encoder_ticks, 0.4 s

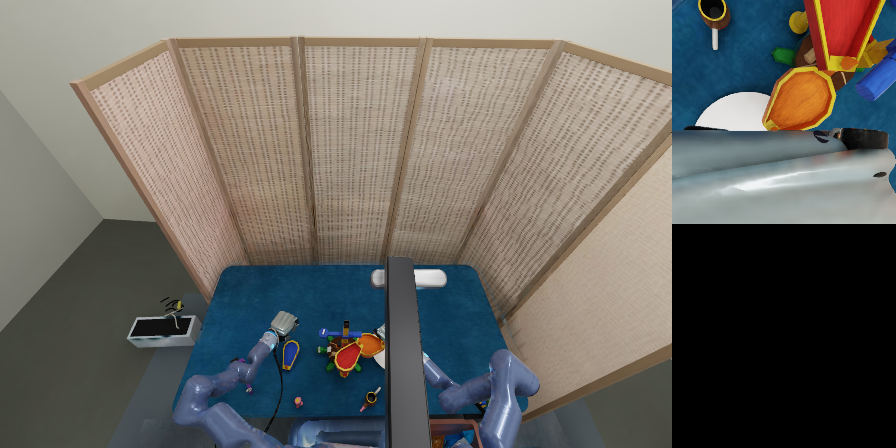R joints 57 -68 -2 -117 -58 68 -52, 406 -86 203, 8 24 -97, 60 76 24, 15, tips -31 88 127, -30 126 130, -28 83 92, -42 84 79, -72 97 93. L joints -36 -77 -20 -80 77 31 17, 455 291 101, -10 -24 -96, 92 -39 0, 22, tips 16 84 122, 14 129 125, 15 85 84, 29 85 71, 58 99 87. Camera -56 73 1302, 70 4 -72, 5 -100 0
2691,1277,2020,719,1391,2821,1455,15,-31,88,127,-30,126,130,-28,83,92,-42,84,79,-72,97,93,1637,1168,1826,1143,2925,2403,2241,22,16,84,122,14,129,125,15,85,84,29,85,71,58,99,87

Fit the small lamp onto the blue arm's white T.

2691,1277,2020,719,1391,2821,1455,18,-31,89,126,-30,126,129,-28,83,92,-42,84,79,-72,97,93,1642,1114,1840,1203,2964,2419,2220,28,16,84,122,14,129,125,15,85,84,29,85,71,58,99,87
